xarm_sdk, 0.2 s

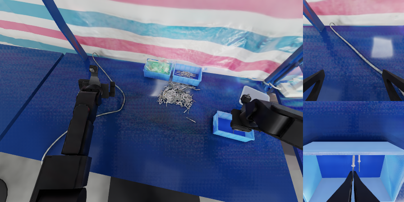R 408 -332 39, 1 -1 -100, -28 -96 1, 3. L 616 252 77, 85 5 -52, -1 -99 -13, 99. Base. Camera 221 23 584, 50 -1 -86, -1 -100 1
right.set_servo_cartesian([408.3, -332.1, 39.1, 179.6, -0.9, -16.0])
right.set_gripper_position(22)
left.set_servo_cartesian([615.7, 252.4, 76.6, -166.4, -57.8, -12.4])
left.set_gripper_position(842)
base.move(0.0, 0.0, 0.0)

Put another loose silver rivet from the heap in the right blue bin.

right.set_servo_cartesian([409.1, -331.1, 34.3, 179.6, -0.9, -16.0])
right.set_gripper_position(0)
left.set_servo_cartesian([615.7, 252.4, 76.7, -166.4, -57.9, -12.4])
